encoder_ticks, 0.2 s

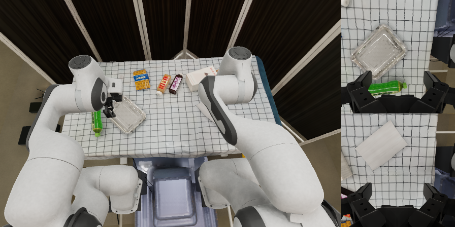R joints 0 -40 0 -153 0 112 46, 333 -246 315, 0 0 -100, -100 1 0, 85. L joints 0 -40 0 -153 -1 112 44, 332 247 314, 0 -1 -100, -100 -2 0, 85. Camera -46 -17 1076, 40 -1 -92, -5 -100 -2
2053,1591,2052,311,2051,3327,2567,85,2053,1592,2047,309,2038,3326,2550,85

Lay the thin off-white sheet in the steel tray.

2061,1602,2045,305,2042,3339,2521,79,2064,1591,2053,308,2043,3326,2544,85
